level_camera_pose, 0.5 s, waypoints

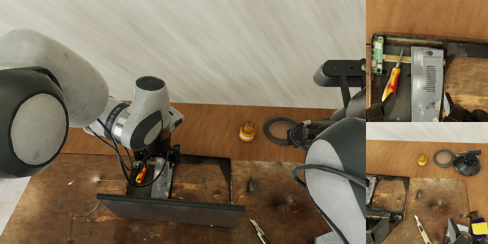R 264 424 346, 2 87 49, 100 -1 -2, 89. L -73 774 535, 0 100 2, 100 0 -4, 76. Camera 839, 1 73 69, 100 -1 0
R566606336502587549600499498089 L482693384500600502600500496076

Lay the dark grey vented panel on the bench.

L485708383500600500600500497075
